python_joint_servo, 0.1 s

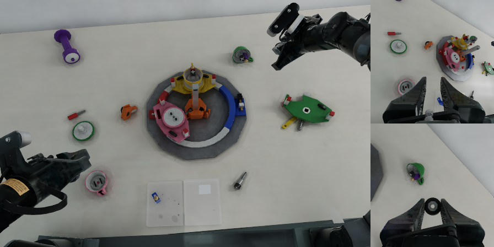R joints -1 113 -77 26 27 -70, 500 -260 118, 58 22 -79, 67 -68 30, 29. L joints -5 37 -23 -17 39 -16, 181 228 194, 65 -29 -70, 7 -90 44, 27. Camera 2 0 695, 43 2 -90, -4 -100 -4
right.servo_j([-0.015, 1.974, -1.347, 0.455, 0.469, -1.215])
right.gripper.move(0.029)
left.servo_j([-0.094, 0.638, -0.397, -0.299, 0.686, -0.279])
left.gripper.move(0.027)

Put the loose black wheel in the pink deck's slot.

right.servo_j([0.105, 1.917, -1.279, 0.326, 0.348, -1.191])
right.gripper.move(0.000)
left.servo_j([-0.057, 0.744, -0.442, -0.394, 0.753, -0.368])
left.gripper.move(0.028)
